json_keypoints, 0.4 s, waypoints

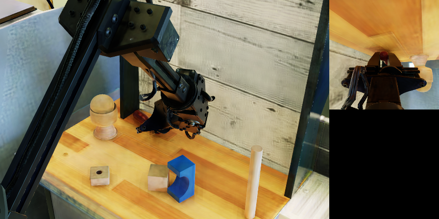R 432 195 21, 29 71 -64, -92 38 0, 17. Camera -85 -266 508, 63 54 -55, 65 -76 0
{"arm": {"points": [397.0, 109.7, 97.2, 449.4, 188.0, 20.6, 415.2, 202.0, 20.5]}}

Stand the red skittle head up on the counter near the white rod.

{"arm": {"points": [395.4, 114.5, 127.4, 439.0, 185.6, 40.6, 420.7, 193.8, 40.4]}}
